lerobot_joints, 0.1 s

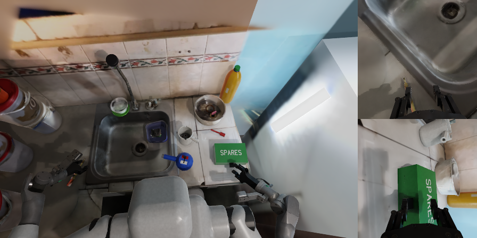R joints -70 24 52 -121 -20 -52 27, 218 -339 242, 73 53 -43, 53 -4 85, 41. L joints -86 115 101 -107 -40 23 -46, 315 486 218, 48 -23 -85, -63 -76 -15, 40. Camera 42 -45 1238, 45 -2 -89, -8 -100 -2
{"right_j1.pos": -69.8, "right_j2.pos": 23.5, "right_j3.pos": 52.0, "right_j4.pos": -121.2, "right_j5.pos": -20.3, "right_j6.pos": -52.2, "right_j7.pos": 27.0, "right_grip.pos": 57, "left_j1.pos": -86.5, "left_j2.pos": 114.6, "left_j3.pos": 101.2, "left_j4.pos": -107.4, "left_j5.pos": -40.3, "left_j6.pos": 23.3, "left_j7.pos": -45.9, "left_grip.pos": 55}

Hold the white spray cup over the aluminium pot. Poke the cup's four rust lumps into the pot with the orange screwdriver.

{"right_j1.pos": -69.8, "right_j2.pos": 23.5, "right_j3.pos": 52.0, "right_j4.pos": -121.2, "right_j5.pos": -20.3, "right_j6.pos": -52.2, "right_j7.pos": 27.0, "right_grip.pos": 59, "left_j1.pos": -81.8, "left_j2.pos": 117.2, "left_j3.pos": 98.9, "left_j4.pos": -102.5, "left_j5.pos": -43.1, "left_j6.pos": 24.4, "left_j7.pos": -49.3, "left_grip.pos": 55}
